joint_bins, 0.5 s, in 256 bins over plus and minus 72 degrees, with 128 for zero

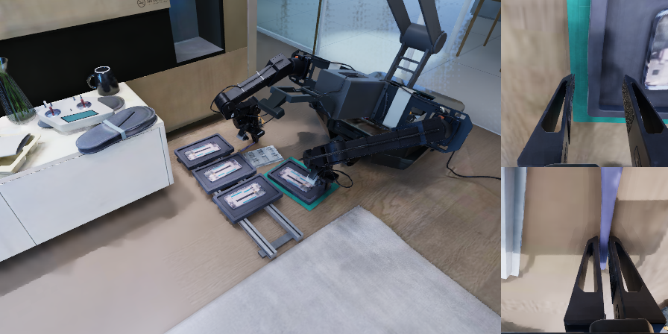R joints -17 127 -22 -81 16 -11, 74 -415 15, -12 0 -99, 6 -100 0, 7. L joints -50 128 -46 -54 46 -26, 109 60 69, 0 0 -100, 6 -100 0, 33. Camera 964 611 1024, -48 -58 -66, -77 64 0

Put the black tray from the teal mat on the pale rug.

128 128 128 128 128 128 0 133 136 119 126 124 130 85
